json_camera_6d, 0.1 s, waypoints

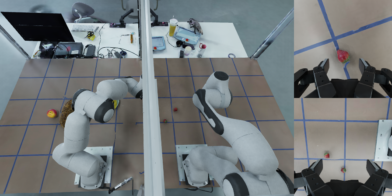R 355 49 1028, -1 48 88, 4 88 -48, 85. L -13 11 1324, -2 47 88, 95 28 -13, 60. Camera 1244, 2 -47 -88
{"right": {"position": [0.355, 0.049, 1.028], "rotation": [0.999, -0.025, 0.030, 0.036, 0.876, -0.480], "gripper": 0.085}, "left": {"position": [-0.013, 0.011, 1.324], "rotation": [0.304, -0.838, 0.453, 0.952, 0.277, -0.126], "gripper": 0.060}}

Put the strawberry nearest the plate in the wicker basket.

{"right": {"position": [0.355, 0.049, 1.028], "rotation": [0.999, -0.025, 0.030, 0.036, 0.876, -0.481], "gripper": 0.085}, "left": {"position": [-0.011, 0.009, 1.333], "rotation": [0.301, -0.838, 0.455, 0.953, 0.275, -0.124], "gripper": 0.060}}
